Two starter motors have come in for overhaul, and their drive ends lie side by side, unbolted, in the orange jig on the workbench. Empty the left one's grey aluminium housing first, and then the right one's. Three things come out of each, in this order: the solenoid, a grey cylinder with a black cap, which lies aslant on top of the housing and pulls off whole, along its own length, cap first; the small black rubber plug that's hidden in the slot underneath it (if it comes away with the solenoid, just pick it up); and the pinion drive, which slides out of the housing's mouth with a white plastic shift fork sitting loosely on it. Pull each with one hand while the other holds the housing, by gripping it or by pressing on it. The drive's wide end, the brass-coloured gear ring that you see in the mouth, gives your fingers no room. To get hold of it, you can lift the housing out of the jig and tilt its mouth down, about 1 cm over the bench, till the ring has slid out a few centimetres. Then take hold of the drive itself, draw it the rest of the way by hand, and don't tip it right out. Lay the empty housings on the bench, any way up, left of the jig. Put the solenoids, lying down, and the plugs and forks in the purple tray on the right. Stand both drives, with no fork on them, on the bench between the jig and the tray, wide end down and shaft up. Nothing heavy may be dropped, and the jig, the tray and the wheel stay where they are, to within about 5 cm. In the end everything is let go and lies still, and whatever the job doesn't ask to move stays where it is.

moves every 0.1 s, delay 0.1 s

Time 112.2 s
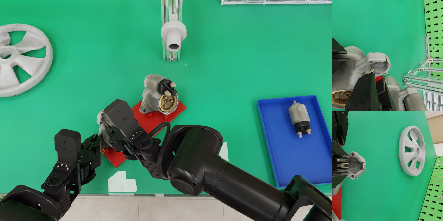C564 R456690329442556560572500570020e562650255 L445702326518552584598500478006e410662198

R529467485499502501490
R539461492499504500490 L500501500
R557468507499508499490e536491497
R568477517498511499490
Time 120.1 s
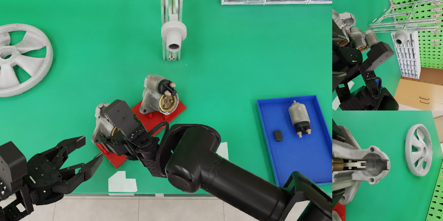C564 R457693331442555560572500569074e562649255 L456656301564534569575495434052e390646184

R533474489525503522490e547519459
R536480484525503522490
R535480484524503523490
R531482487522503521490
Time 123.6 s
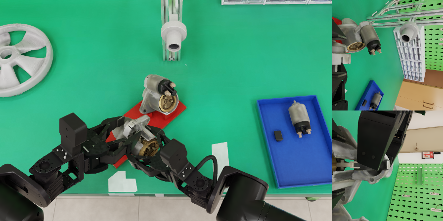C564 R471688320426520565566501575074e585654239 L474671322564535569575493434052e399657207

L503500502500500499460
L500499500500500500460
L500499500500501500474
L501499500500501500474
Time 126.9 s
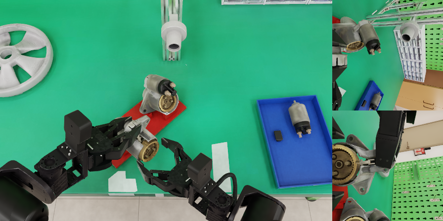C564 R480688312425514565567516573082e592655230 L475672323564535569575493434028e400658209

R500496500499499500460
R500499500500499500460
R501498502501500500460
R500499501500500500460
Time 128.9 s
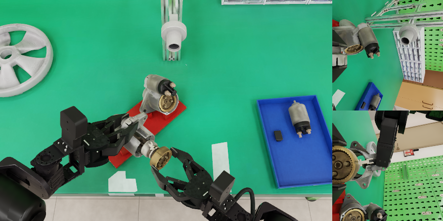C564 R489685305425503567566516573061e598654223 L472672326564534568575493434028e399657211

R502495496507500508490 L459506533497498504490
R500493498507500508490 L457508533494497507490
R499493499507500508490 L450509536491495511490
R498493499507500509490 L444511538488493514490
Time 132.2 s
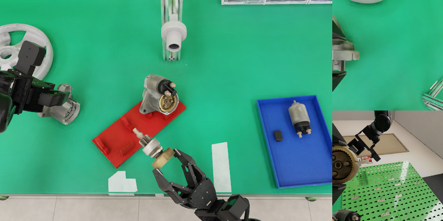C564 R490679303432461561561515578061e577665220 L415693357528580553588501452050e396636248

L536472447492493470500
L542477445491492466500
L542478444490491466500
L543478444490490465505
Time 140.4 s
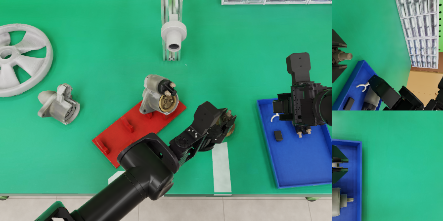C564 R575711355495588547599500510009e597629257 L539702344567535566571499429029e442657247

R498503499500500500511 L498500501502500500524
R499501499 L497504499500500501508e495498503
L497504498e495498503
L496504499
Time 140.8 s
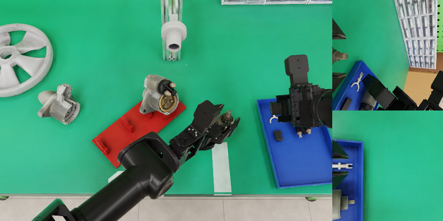C564 R575712355495588547599500510020e597629257 L539701345567534566571499429055e442656248

L497503500
L498503499
L499503499
hold
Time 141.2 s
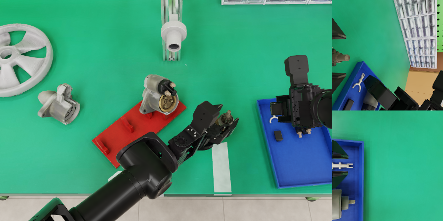C564 R575712355495588547599500510020e597629257 L538702345567534566570500429055e441656248

hold
hold
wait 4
L492496493
L485492486
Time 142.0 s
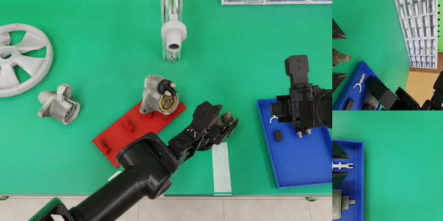C564 R575712355495588547599500510020e597629257 L538701344567534566571500429055e440656247

R500490500 L475490476
R500479500 L468487470500499500500
R500459503 L456484473498492501486
R499444503501499501500 L449482476496487502486e455500475
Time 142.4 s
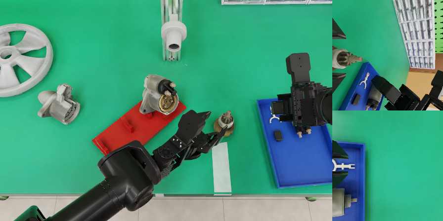C564 R575707353495589546600500510020e599627256 L526697336564535568573500431053e426658241

R492437503502496503500 L440481484495482503470e460499476
R487436501502494504500 L433483492494479504477
R476441497501490506500 L432489506494480503477
R468445496501487508500 L432494517495481502488
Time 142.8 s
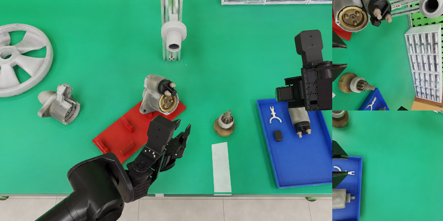C564 R570685352487589545598505517020e603621257 L502691331543544579588499453023e411658233

R457458497501487509506 L436499525496483502489
R451468499501489508506 L442502527496485502494
R441481499500490507516 L456503522497489502500
R437487501500491506513 L469501517498493502500
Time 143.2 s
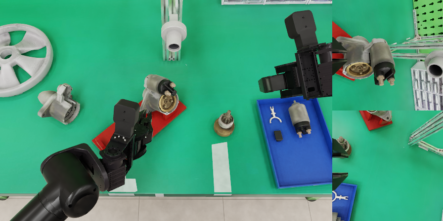C564 R553670350470586541593516533027e601616260 L478691340523550584597499474009e407656230

R435494503500492505520 L486500509499497501500
R434498503500493504514 L494499504e503502498
R433499503500493504520 Le503503497
R432499502500492505514
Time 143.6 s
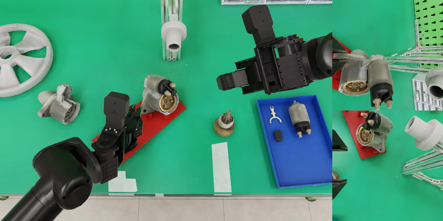C564 R527668350460584537588523542049e590617267 L472691343518551584598501478008e406656231

R436498502500493505518
R439498502500494504512
R453499502500495503512
R467499501500496502507
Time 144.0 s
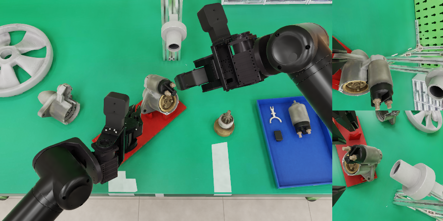C564 R503668351452581533582528550068e577617273 L472691343519551584598500478008e407656231

R485499501
R494499500
R499499501
hold
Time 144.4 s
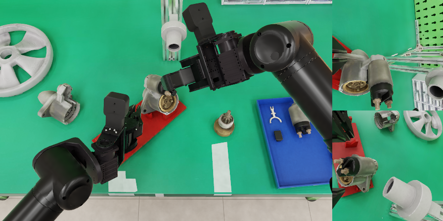C564 R497668351450581532581529552073e572617274 L472691343519551584598500478008e407656231

R494508505 L502504506
R489516509 L504508513
R481528512 L506513522
R476535516 L508516527
R477533512 L507515522
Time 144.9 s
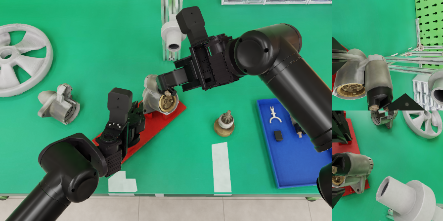C564 R493676356450580533581529551073e566617275 L474695349519551584598500478008e411657234

R482526509 L505513515
R488518507 L503511510
R490515506 L502511507
R494507503499500500460 L501506504
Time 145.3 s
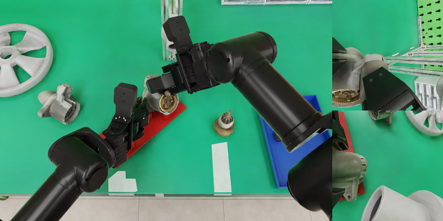C564 R486686359450580532580530551073e555616276 L475700355519551584598500478008e415657238

R498501500499500500460 L501502501
R500498501500499500460
R499498500500499500460
R499498501501500500460
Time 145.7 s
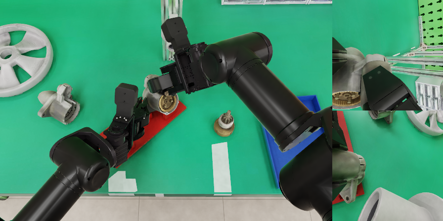C564 R485687360450581531580530551050e552616276 L475702355518552584598500478008e416657238

R499498501501500500460
hold
hold
hold
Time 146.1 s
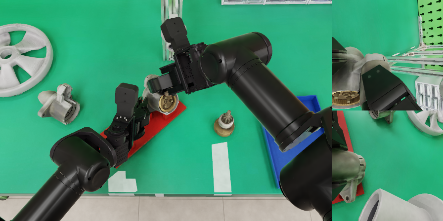C564 R485687360450581531580529552050e552616276 L475701355519551584598500478008e416657239

hold
L500502500
L500502500
hold
hold
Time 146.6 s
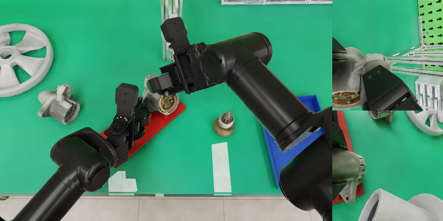C564 R485687360450581532580530552050e552616276 L475702355518551584598500478008e416657239

L500507500
L500509500
L499507499
L497505498
L497505498
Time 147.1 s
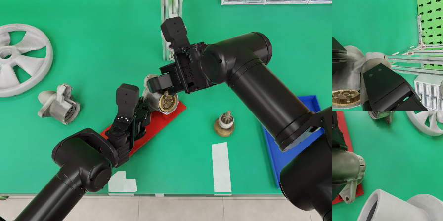C564 R485687360450581532580530552050e553616276 L476702356519550584598500478008e417657239

L498504498
L498504498
L497504498
L497505498
L498505498
L498504498
L498504498
L498504498
L498504498
R502495498 L498504498
R504491496 L498504498
R511484490 L498504498
R515479484 L498504498
R527473479501501501490 L498504498
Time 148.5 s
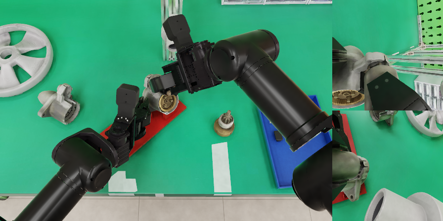C564 R488682357450581532580529552050e560617276 L476702356519550584598500478009e417657239

R537471476502503500490 L498504498
R555483476506506499490 L498504498
R565495476509508499490 L498504498
R572508474509510498490 L498504498
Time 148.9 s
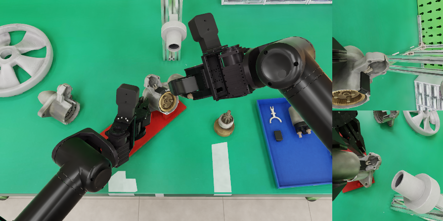C564 R504671348453578540583525549050e581623268 L476702356519550584598500478009e417657239

R571511474509510498490 L498504498
R568516473509510498490 L498504498
R570520473509510497490 L498504498
R568526472508509497490 L498504498
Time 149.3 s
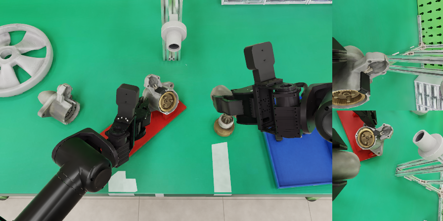C564 R531673340461572558590517540050e606629247 L476702356519550584598500478009e417657239

R568529472508509497490 L498504498
R568531471508510497490 L498504498
R568532469507510497490 L498504498
R567533469506510497490 L498504498
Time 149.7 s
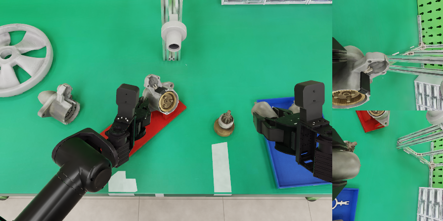C564 R558681332471562573595510529050e622624225 L476702356519550584598500478009e417657239

R568534469507510496490e516475462 L498503498
R566535469507509496490e510480471 L498503498
R566537469506509497490 L498503499
R553541474504508497490 L498503499
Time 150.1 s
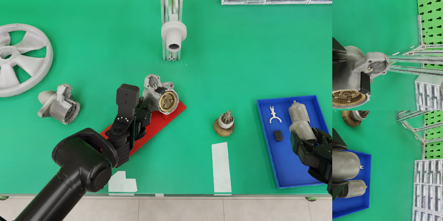C564 R584690324484552584599504517050e628616211 L476702356519551584598500478009e417657239

R538545479502506497490 L498503499
R517547487 L498503499
R507547493 L498503499
R501534497 L498503499
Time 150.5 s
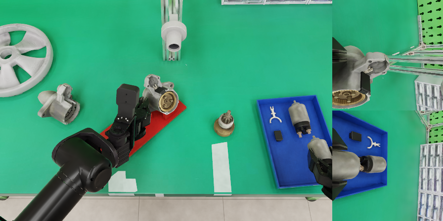C564 R597707318491549587599500511050e626622207 L476702356519551584598500478009e417657239

R501521500 L498503499
R501509501501500500515 L498503499
R500504500501500500515 L498503499
R500501500500500500513 L498503499
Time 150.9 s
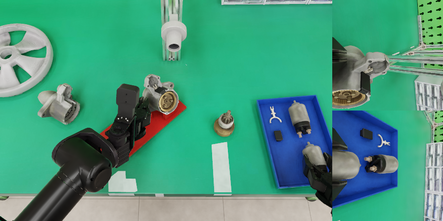C564 R597714318491548587599501510054e623629207 L476702356519551584598500478009e417657239

R501505497499500500505 L498503499
R501505497 L498502499
R502505496 L498502499
R500504497 L498502499
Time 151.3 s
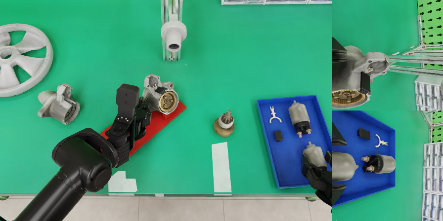C564 R597713318490548587599501510063e622629207 L476702356519551584598500478009e417657239

R500504497 L498502499
R500503498 L498502499
R500502498 L498502499
L498502499
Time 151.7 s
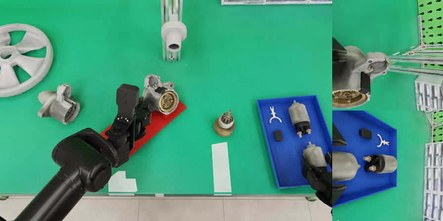C564 R597714318491548587599501510063e622629207 L476702356519551584598500478009e417657239

L498502499
L498502499
L498501499
R500490498 L498501499
R500479496 L498502499
R498462496
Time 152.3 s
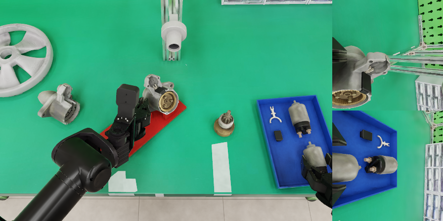C564 R596714317490549587599501511063e623628206 L476703356519551584598500478009e416657239

R495450496500499499500
R474454506500494499500
R455463515499490499500
R441468525500489500500 L499501500
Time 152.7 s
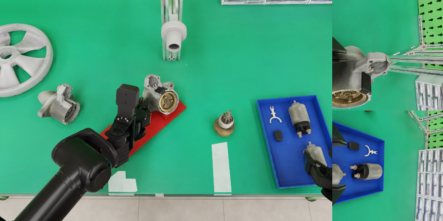C564 R590697316486551585599500516063e628615208 L476703356519551584598500478009e416657239

R436467532501489500500
R432468533501488501500
R432466535502488501500
R432467535502488501500
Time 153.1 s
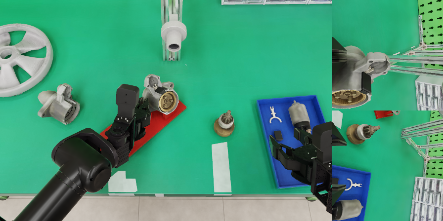C564 R565689325473554580595500532063e624623214 L476703356519551584598500478009e416657239

R430468533501488502500
R430471532501488501500
R431473532501487501500
R429479531501487501493
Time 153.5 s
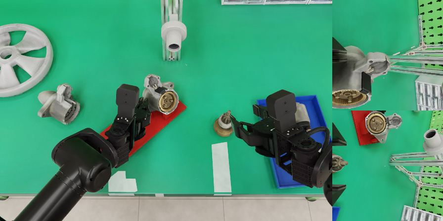C564 R538681336459555573588501548063e613635229 L476703356519551584598500478009e416657239

R430483531501488501493e454516549
R428492528500488501483e449513546 L499501500
R427497527499488501486 L499501500
R436506524499490500484 L499502500
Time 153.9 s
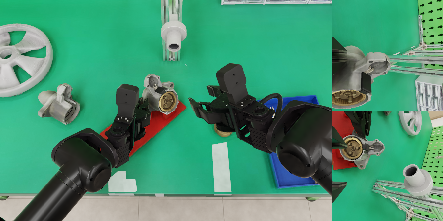C564 R510678346447555564578502563051e596641247 L476703356519551584598500478009e416657239

R445510524500492500490 L499502500
R465514518500496500494 L499501500
R480514513
R493509507 L499500500
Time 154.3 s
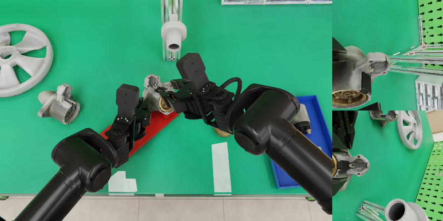C564 R492683354441555559572502569038e581641258 L476703356519551584598500478009e416657239

R497502502
R500498502 L499500500
R500498502
R500498501
R500497501
R500498501
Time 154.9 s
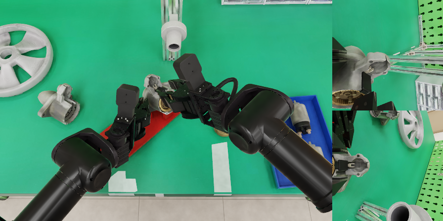C564 R491685355441556559572502569038e578641258 L476703356519551584598500478009e416657239

hold
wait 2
R496506504501499500500
R491512508
R488517509
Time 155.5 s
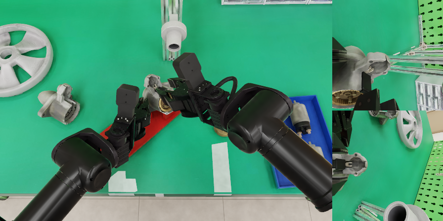C564 R490685356441555559572502570038e578641259 L476703356519551584598500478009e416657239

R488515509500500499500
R490512509
R490510508
R494506505500500500474
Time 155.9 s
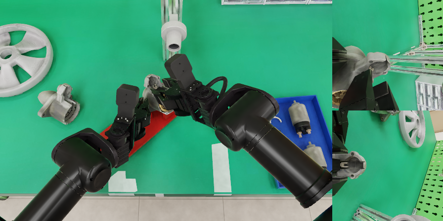C564 R486691360442555560572501570038e571641261 L476703356519551584598500478009e416657239

R497503501500499500474
R499501500500499500481
R500501500500500500492
R500501500500500500492
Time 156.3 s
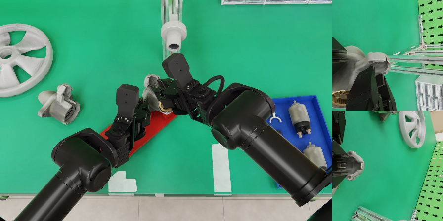C564 R484692361441555559571501570020e569641262 L476703356519551584598500478009e416657239

R500501500500500500492
R504497495 L499500500
R509492490
R515485485
R518479482
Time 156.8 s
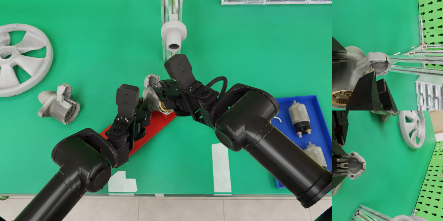C564 R487690359441555559571500570020e573641260 L476703355519551584598500478009e416657239

R526470479499502500490 L499500500
R533463478499504499490 L499501500
R551472479498508498490
R564484478497511498490
